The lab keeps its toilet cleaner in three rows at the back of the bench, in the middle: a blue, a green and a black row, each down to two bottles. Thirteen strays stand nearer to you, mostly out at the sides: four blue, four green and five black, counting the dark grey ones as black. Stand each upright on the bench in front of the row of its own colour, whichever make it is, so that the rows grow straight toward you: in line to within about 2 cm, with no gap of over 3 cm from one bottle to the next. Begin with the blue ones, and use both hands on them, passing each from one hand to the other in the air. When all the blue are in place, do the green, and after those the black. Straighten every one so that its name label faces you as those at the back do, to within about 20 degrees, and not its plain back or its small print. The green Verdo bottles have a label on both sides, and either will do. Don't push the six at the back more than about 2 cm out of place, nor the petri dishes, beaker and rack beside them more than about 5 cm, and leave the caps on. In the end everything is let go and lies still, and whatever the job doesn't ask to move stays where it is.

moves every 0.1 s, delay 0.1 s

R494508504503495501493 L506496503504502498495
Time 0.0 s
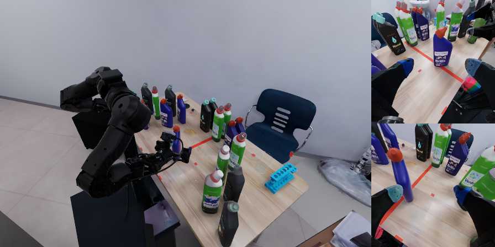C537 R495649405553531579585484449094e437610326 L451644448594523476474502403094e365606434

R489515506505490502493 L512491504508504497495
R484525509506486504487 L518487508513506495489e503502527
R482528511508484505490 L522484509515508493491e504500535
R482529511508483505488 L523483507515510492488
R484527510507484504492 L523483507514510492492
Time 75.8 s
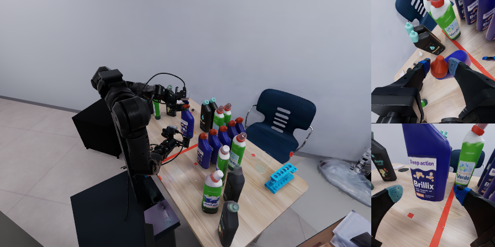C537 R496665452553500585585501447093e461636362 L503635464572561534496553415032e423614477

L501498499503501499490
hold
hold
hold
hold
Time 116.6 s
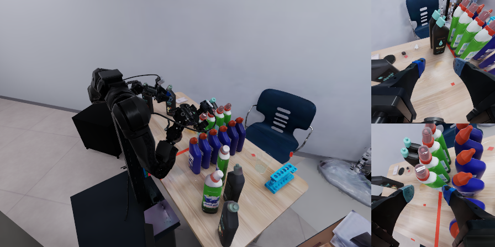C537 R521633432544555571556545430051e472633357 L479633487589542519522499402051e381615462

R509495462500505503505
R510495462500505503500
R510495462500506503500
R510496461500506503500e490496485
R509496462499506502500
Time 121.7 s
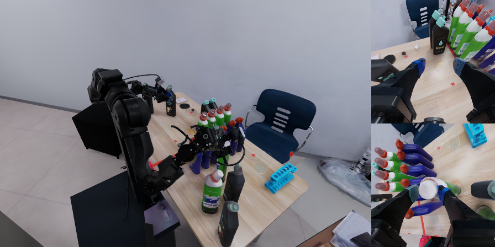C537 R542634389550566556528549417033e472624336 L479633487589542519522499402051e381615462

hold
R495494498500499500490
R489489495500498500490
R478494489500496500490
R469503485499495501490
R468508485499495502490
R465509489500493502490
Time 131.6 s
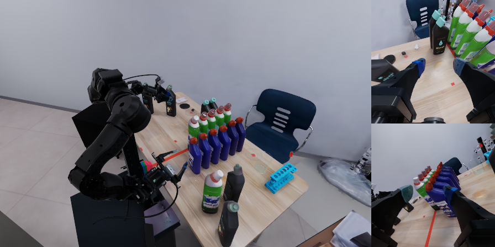C537 R499638374576480561559561447055e434605325 L479633487589542519522499402051e381615462

R512505469501509501500
R515505467500510502500
R518503467499509501500e514494492
R520501468496506499505e521492489
R519502473493502499505
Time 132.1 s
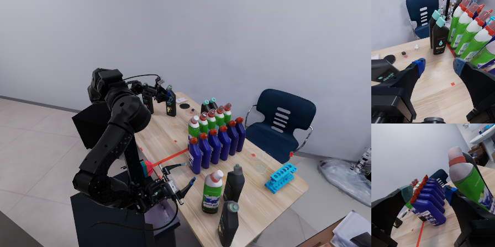C537 R508639358585480549550562439057e440603321 L479633487589542519522499402051e381615462

R515502478493501499500
R514500482492498498500
R513500487491496497500
R512499489491496497500
R509499492494497498500e516494495
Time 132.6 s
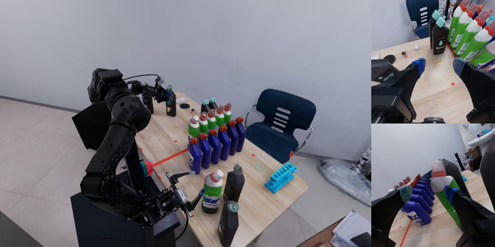C537 R514640350583484554553551432059e447600318 L479633487589542519522499402051e381615462

R508499495495497498500e516494496
R507501498495497499500
R506501497496498499500
R507500498496498499500
R508499498496498499500
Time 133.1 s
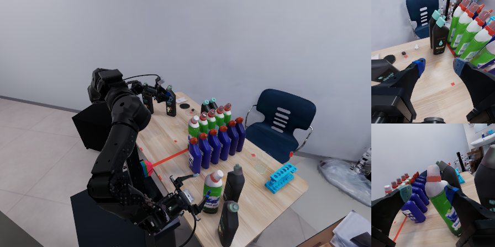C537 R517640349580486558557545432059e452599317 L479633487589542519522499402051e381615462

R507498498497498498500
R504499498
R502500499e506498499
Re505497499
hold
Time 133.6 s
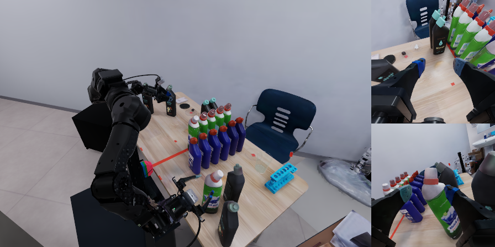C537 R519639348579486560560542432059e455598316 L479633487589542519522499402051e381615462

hold
hold
R511497507499501500500
R522495515499502500500
R525492522
R523492520
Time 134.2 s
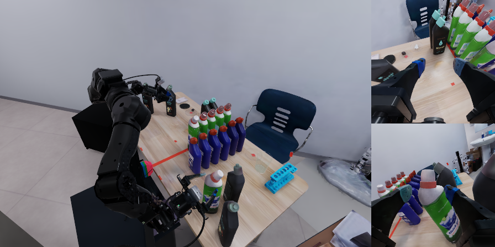C537 R526639352580488558557542429059e458598316 L479633487589542519522499402051e381615462

R519493516
R512495511e514497500
R504497506500500500460e510496499
R499500504500499501460
R499500502500499500460
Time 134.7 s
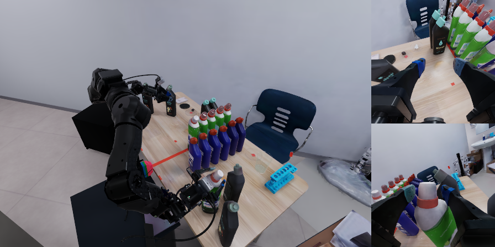C537 R531637356580487558558541429031e462598316 L479633487589542519522499402051e381615462

R499500501500500500470
R499500501501500500470
R499500501501500500470
R500485500
R500470500
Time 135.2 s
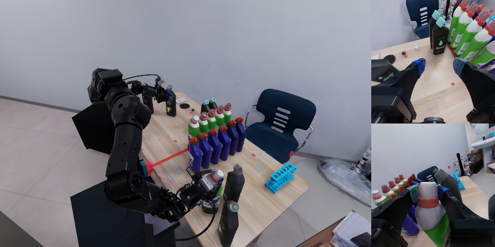C537 R531637356581489558557541428030e462597316 L479633487589542519522499402051e381615462

R500473501
R502481503503499497490
R502492502502500498490
R503492501502500498490
R504490501503500497490
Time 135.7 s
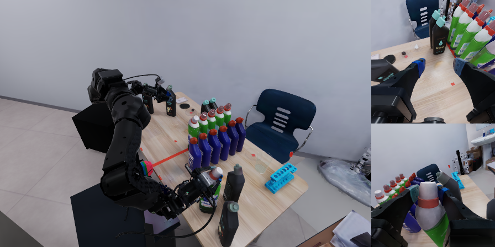C537 R530633356580492559557540428030e463591315 L479633487589542519522499402051e381615462

R503490501503500497490
R502493501503501497490
R502496501
R501498500
hold
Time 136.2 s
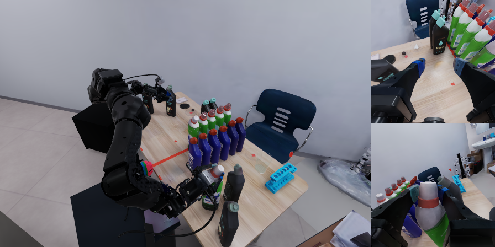C537 R531630356580488559558541429030e462591315 L479633487589542519522499402051e381615462

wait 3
R498494503500502501490
R496488506500503501490
R490490517500508500490e473506500
R485497524500514499490e464521503
R481500531502516499490
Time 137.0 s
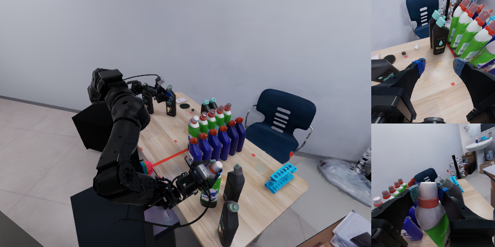C537 R527629361589490543544539419030e456593315 L479633487589542519522499402051e381615462

R480499536503514499490
R485498529503508500490
R485499527502507500490
R482500530500508498490
R480500534502508499490
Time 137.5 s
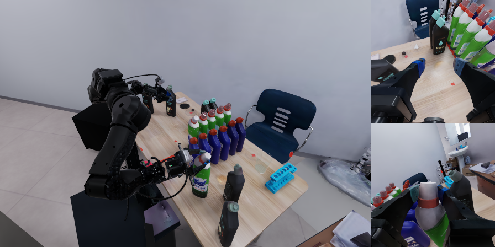C537 R520631373596490527529539413030e446605321 L479633487589542519522499402051e381615462

R479498535502508499490
R480495532502508498490e475531532
R483495528502507498490e474524532
R489497519501508498490
R492500514500507498490
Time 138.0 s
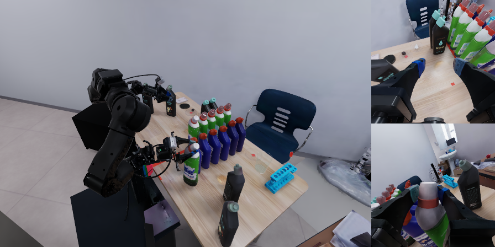C537 R511631385599490511514541410030e436618333 L479633487589542519522499402051e381615462

R495506509500504498490
R497508506e488505516
R499509504e488502512
R499507502
R499507502
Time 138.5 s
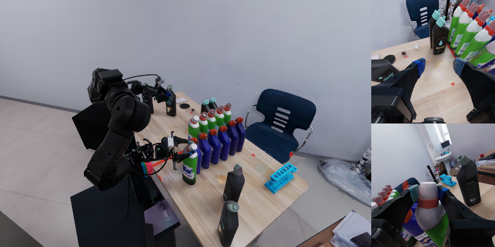C537 R510636386599490506510542410030e432622341 L479633487589542519522499402051e381615462

R499504504
R500503504
R500506504
R500507504
R500506504
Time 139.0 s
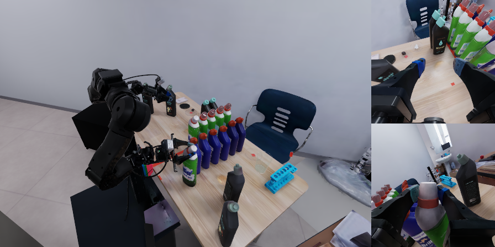C537 R510637387599486506512542410030e432622341 L479633487589542519522499402051e381615462

R499506503
R499506503499498502490
R499506503499498502490
R499505502
R499504502
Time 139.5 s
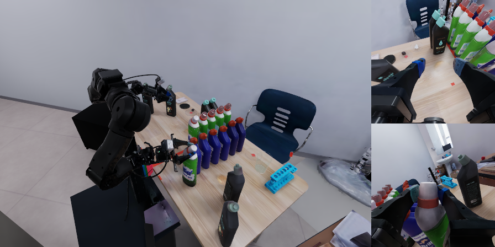C537 R510637387599485507513541410030e432623342 L479633487589542519522499402051e381615462

R499504501
R500504501
R500503500
R500503500
R500503500
R500503500
R500503500500500502523
R500503500500500502523
R500501500499501501519
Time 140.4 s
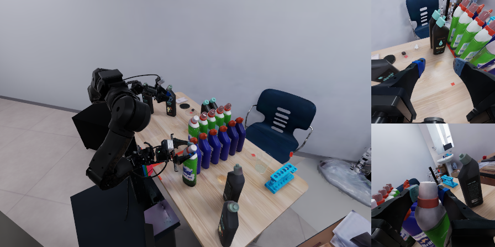C537 R510639388599489509512542410048e432623342 L479633487589542519522499402051e381615462

R499494499499501497500
R500495500
R500496500
R500497500
R487500499 L505498486499504502500
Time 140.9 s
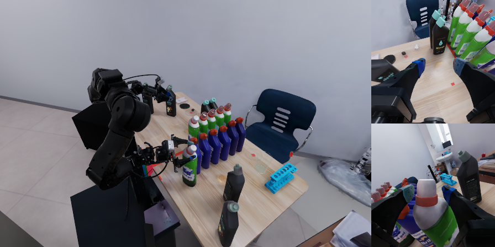C537 R510639387599488508512541410051e431622342 L479633487589542519522499402051e382615463

R473502498 L510495472498509503500
R478505499 L509494476499508501500
R485506497499499502500 L508494477499508502500
R486503495499498500500 L510496470498510504500
R482504493 L513493463498512504500
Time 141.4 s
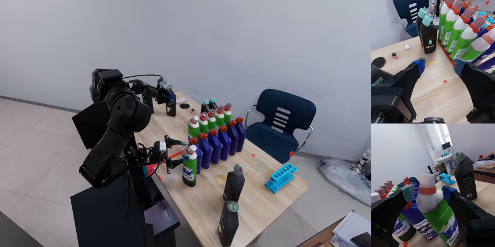C537 R501639385599487507512541409051e428618340 L483632475588548505508497400051e385616465

R488504496 L508496477499508502500
R493505487496496501500 L508497477500508503500
R496505476493493500500 L509500470500509505500
R496506466490492500500 L511498462499511505500
R497504478494495500500 L507497476499507503500
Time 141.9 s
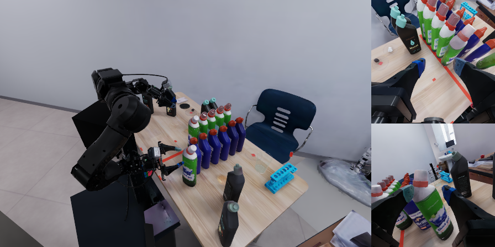C537 R497641377598487517520534408051e428613334 L488631460583555490492495400051e393618469

R503508478493497501500 L508498477500507503505
R509512473491498500500 L509501470500509506505
R512514465487498500500 L511501461499512506500
R508509478492498500500 L508498477500507503500
R510509479493498500500 L507499477500507503500
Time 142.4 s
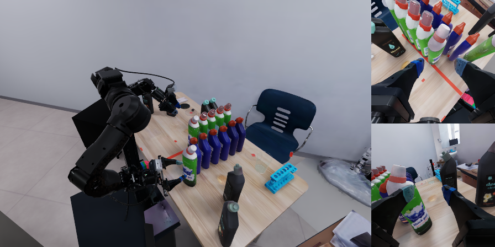C537 R501646364597491523524520405051e433607326 L492631446576561478477493403055e406623469

R514511474493498500500 L508501471500509505500
R518514467490498500500 L510501462499512505500
R512509479493498500500 L507501477499507503500
R513508480494498501500 L507501478499507502500
R517510475495498501500e509501497 L508502472499509503500
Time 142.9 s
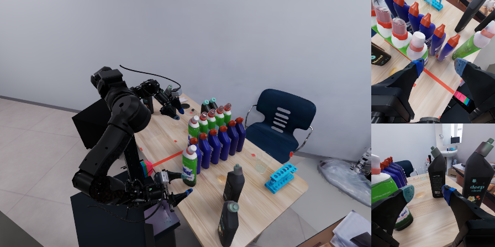C537 R506651354596495527527511404051e437606323 L495632434569565468465490407055e417625468

R521512468493498500500e512503497 L510501463498512503500
R514508479495499500500 L507501477499508502500
R513509482495500500500 L505502477499508501500e516497500
R515513479496502501500 L505502471499509500500e517497498
R519516473495503501500 L506501462499511499500
